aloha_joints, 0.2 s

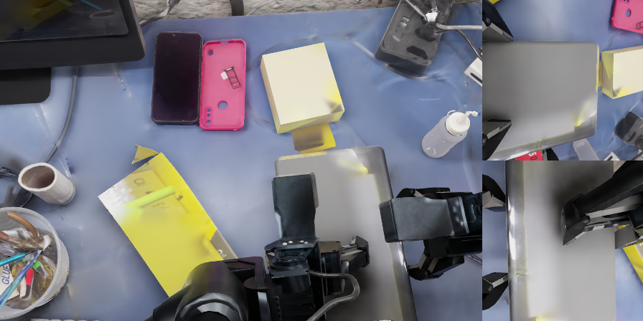R joints 12 -67 27 -134 8 40 55, 252 -237 78, 0 33 -94, 100 2 1, 82. L joints -3 11 -56 -114 81 31 77, 248 -114 85, 38 -29 -88, -7 -96 29, 95. Camera 153 4 860, 28 -2 -96, -7 -100 0
[-0.056, 0.198, -0.986, -1.989, 1.414, 0.546, 1.338, 0.89, 0.213, -1.172, 0.477, -2.344, 0.140, 0.703, 0.963, 0.77]

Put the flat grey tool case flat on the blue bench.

[-0.080, 0.146, -1.024, -1.902, 1.394, 0.554, 1.253, 0.84, 0.285, -1.191, 0.447, -2.301, 0.114, 0.635, 0.905, 0.75]
